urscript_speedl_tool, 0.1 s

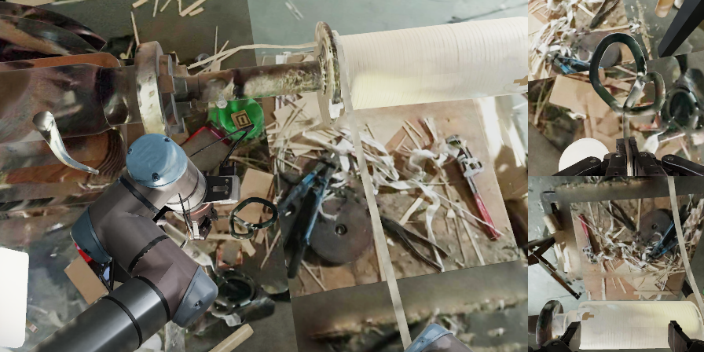R 428 711 298, -4 87 50, -100 0 -9, 88. L -103 1001 289, 15 99 3, -1 3 -100, 6. Camera 1153, 0 94 35, 100 0 0

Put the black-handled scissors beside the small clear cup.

speedl(in_tool([0.000, 0.000, 0.000, 0.00, 0.00, 0.00]), a=5) # right
rq_move(0) # right
speedl(in_tool([0.116, -0.230, -0.153, 0.07, 0.11, -1.08]), a=5) # left
rq_move(255) # left
